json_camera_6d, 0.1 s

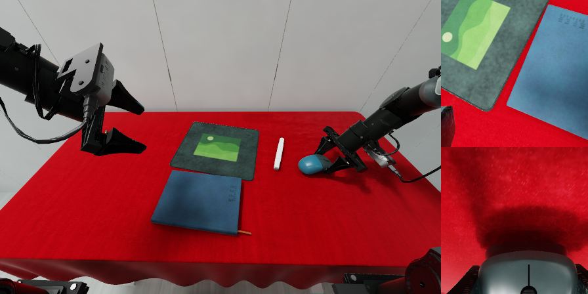R 316 48 539, -43 67 61, 14 71 -69, 57. L -164 -40 347, 59 32 74, 26 80 -55, 99. Camera 449, -1 -71 -70
{"right": {"position": [0.316, 0.048, 0.539], "rotation": [0.891, 0.215, 0.399, 0.136, 0.713, -0.687], "gripper": 0.057}, "left": {"position": [-0.164, -0.040, 0.347], "rotation": [0.763, -0.516, -0.389, 0.260, 0.796, -0.546], "gripper": 0.099}}

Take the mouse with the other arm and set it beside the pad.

{"right": {"position": [0.315, 0.058, 0.543], "rotation": [0.882, 0.241, 0.406, 0.135, 0.695, -0.706], "gripper": 0.016}, "left": {"position": [-0.164, -0.040, 0.347], "rotation": [0.763, -0.516, -0.389, 0.259, 0.796, -0.547], "gripper": 0.099}}
